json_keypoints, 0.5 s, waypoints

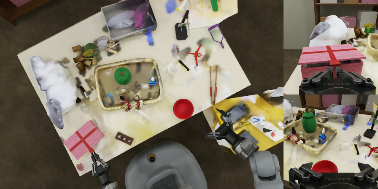R 304 -350 202, 79 21 -58, 25 -97 0, 102. L 398 210 73, 94 5 -35, 6 -100 0, 8. Camera 469 -108 1263, 5 -3 -100, -47 -88 0
{"right": {"points": [209.2, -374.5, 271.2, 289.0, -290.8, 202.4, 319.4, -408.7, 201.9]}, "left": {"points": [285.4, 203.3, 114.8, 398.4, 195.7, 72.9, 396.8, 223.4, 72.8]}}

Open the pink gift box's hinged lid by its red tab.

{"left": {"points": [312.0, 209.4, 184.7, 425.5, 201.9, 143.8, 423.9, 229.4, 143.6]}}
